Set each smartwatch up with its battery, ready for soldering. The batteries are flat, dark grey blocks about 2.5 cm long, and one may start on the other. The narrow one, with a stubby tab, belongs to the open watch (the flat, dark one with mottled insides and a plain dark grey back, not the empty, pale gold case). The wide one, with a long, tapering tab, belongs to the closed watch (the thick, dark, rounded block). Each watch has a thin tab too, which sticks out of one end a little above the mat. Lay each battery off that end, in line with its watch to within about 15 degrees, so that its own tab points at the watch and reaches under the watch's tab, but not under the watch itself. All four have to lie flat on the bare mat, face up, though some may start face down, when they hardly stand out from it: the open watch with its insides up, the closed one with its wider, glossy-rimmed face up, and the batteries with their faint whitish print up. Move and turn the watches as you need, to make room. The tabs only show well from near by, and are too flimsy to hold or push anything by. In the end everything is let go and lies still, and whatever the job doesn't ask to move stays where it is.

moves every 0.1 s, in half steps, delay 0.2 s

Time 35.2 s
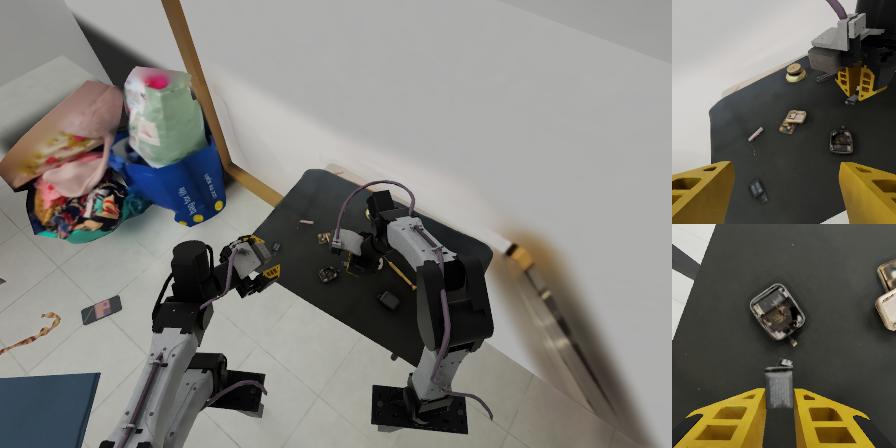C558 R518715353457590501510504599014 L472683344567536565559526424059

R501520528514450477500
R502508522511464484500
R501506521509468485500
R501504521507470486500
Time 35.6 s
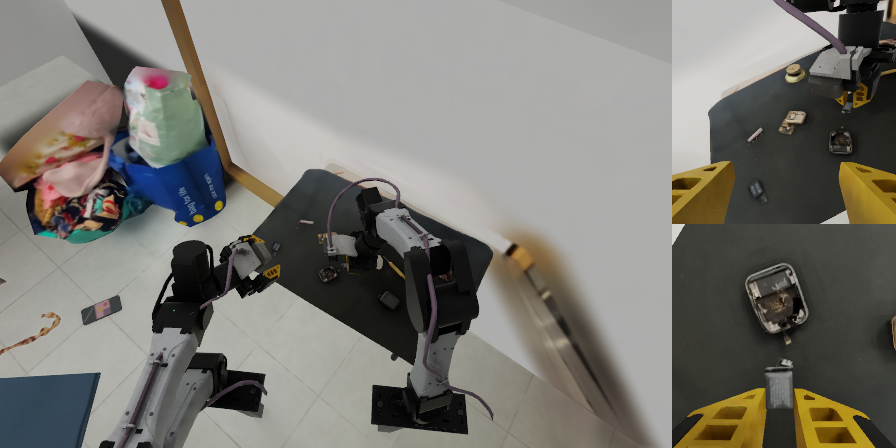C558 R518720355468595495486500599014 L472683344568536564559526424059

R500506522507468486500
R499502517505478490500
R499502517506478491500
R499502517504478491500
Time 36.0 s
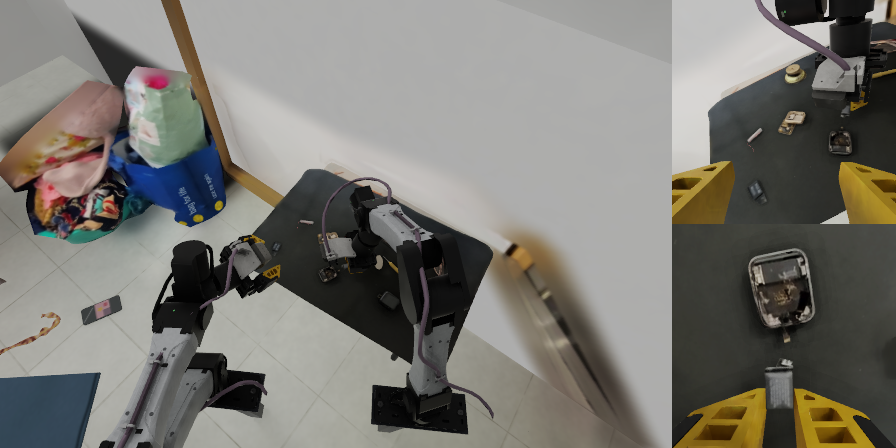C558 R518723356475596492472500596014 L472683344568536564559526423059

R497506518502474489500
R496506517504476491500
R498500515505482492500
R499492513504490495500
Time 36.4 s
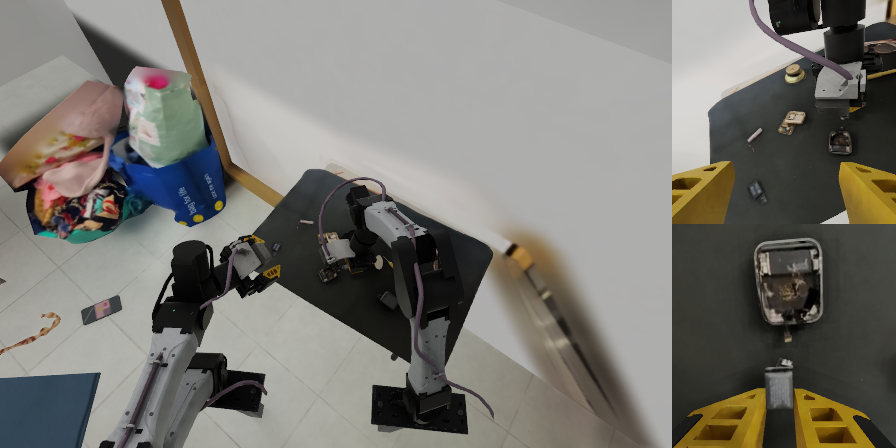C558 R518725357480597489461502592014 L472683344568536564559526423059

R499490513503496498500
R496490512
R498490511
R498490511
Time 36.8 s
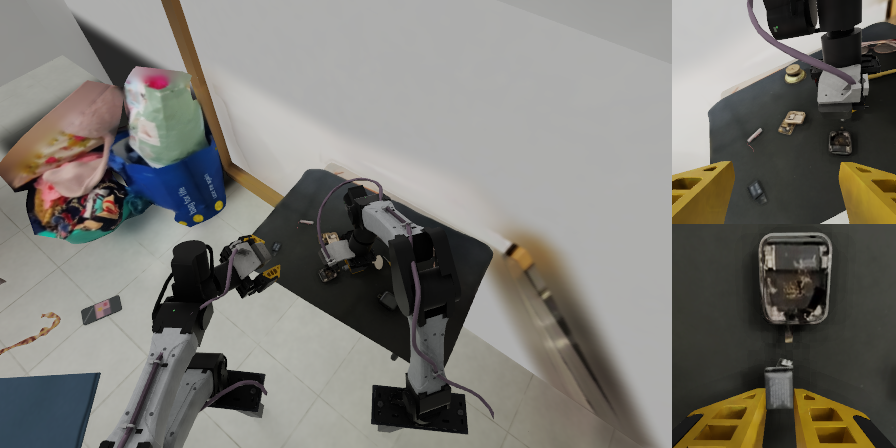C558 R519725358481598489457502590014 L472683344568536564559526423059

R496492509
R498496504
hold
hold
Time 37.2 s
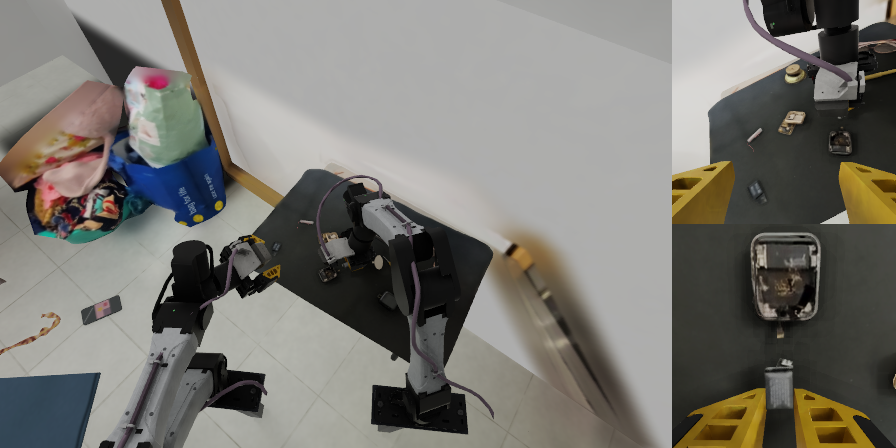C558 R518724359481598490457501590014 L472683344568536564559526423059

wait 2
R500512496500504500500
R500522493500506500500
R501528487499508498500
R504528481494508499500
R503526479493506497500
